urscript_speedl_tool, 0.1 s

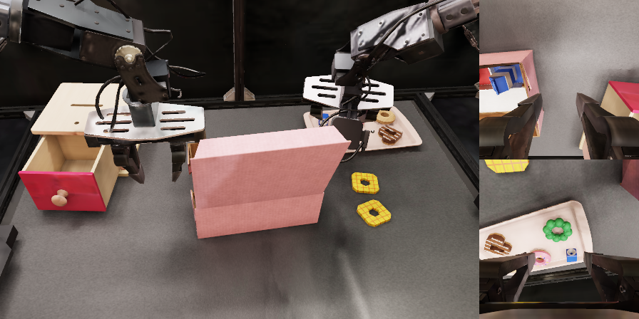R 194 462 609, 8 90 43, -98 0 19, 62. L -120 408 401, -1 99 14, -100 0 -8, 39. Camera 530, 0 69 73, 100 0 0

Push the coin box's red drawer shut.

speedl(in_tool([0.000, 0.000, 0.000, 0.00, 0.00, 0.00]), a=5) # right
rq_move(0) # right
speedl(in_tool([0.022, 0.143, 0.011, 0.00, -0.11, 0.12]), a=5) # left
rq_move(92) # left
